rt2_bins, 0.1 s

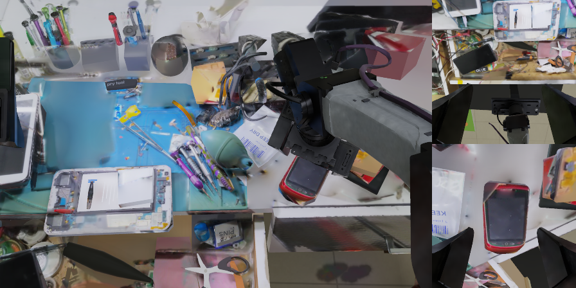R 394 -144 58, 39 -22 -89, -48 -88 1, 81. L 268 273 323, 47 1 -88, 0 -100 -1, 87. Camera -5 -1 721, 54 3 -84, 0 -100 -3

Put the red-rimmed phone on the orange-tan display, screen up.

0 128 128 125 128 128 128 17 128 128 128 128 128 128 0
